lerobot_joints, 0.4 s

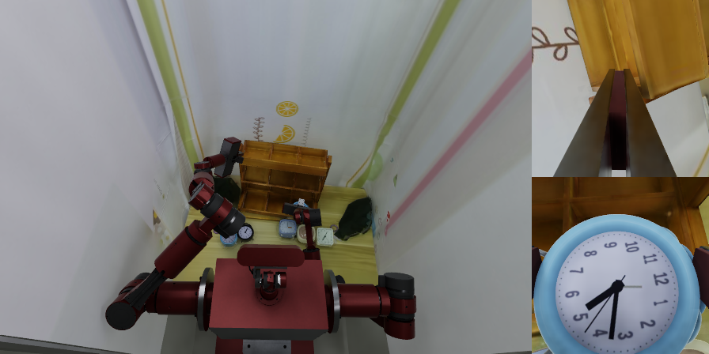R joints 120 -110 -100 -92 -29 89 19, 525 -170 101, 60 -15 -79, -23 -97 1, 86. L joints 138 -132 100 95 42 -34 25, 625 127 411, 69 -40 -61, -52 31 -80, 0. Camera -183 18 1401, 57 -1 -82, 1 -100 2
{"right_j1.pos": 120.3, "right_j2.pos": -109.5, "right_j3.pos": -99.6, "right_j4.pos": -91.9, "right_j5.pos": -28.6, "right_j6.pos": 89.5, "right_j7.pos": 18.9, "right_grip.pos": 94, "left_j1.pos": 137.8, "left_j2.pos": -132.3, "left_j3.pos": 100.3, "left_j4.pos": 95.2, "left_j5.pos": 42.5, "left_j6.pos": -34.5, "left_j7.pos": 25.5, "left_grip.pos": 0}

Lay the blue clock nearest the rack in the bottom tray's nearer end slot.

{"right_j1.pos": 125.5, "right_j2.pos": -110.2, "right_j3.pos": -96.8, "right_j4.pos": -82.7, "right_j5.pos": -32.4, "right_j6.pos": 87.1, "right_j7.pos": 25.8, "right_grip.pos": 49, "left_j1.pos": 137.8, "left_j2.pos": -132.1, "left_j3.pos": 100.2, "left_j4.pos": 95.4, "left_j5.pos": 42.8, "left_j6.pos": -34.5, "left_j7.pos": 25.3, "left_grip.pos": 0}
